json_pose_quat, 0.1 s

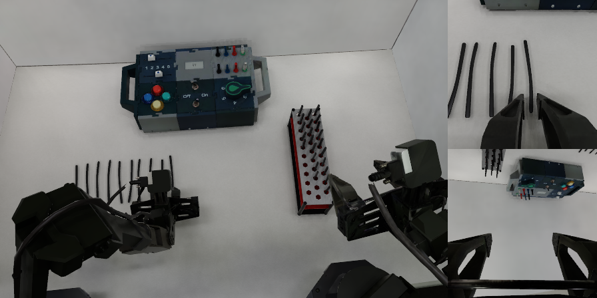R 168 -247 386, 79 22 -57, -23 97 6, 71. L 301 82 28, 74 -3 -67, -4 -100 0, 13. Camera -31 -39 931, 43 -2 -90, -9 -100 -2
{"right": {"position": [0.168, -0.247, 0.386], "rotation": [0.456, -0.089, 0.882, 0.080], "gripper": 0.071}, "left": {"position": [0.301, 0.082, 0.028], "rotation": [0.008, 0.914, -0.021, 0.405], "gripper": 0.013}}

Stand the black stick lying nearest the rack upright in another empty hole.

{"left": {"position": [0.301, 0.081, 0.025], "gripper": 0.014}}
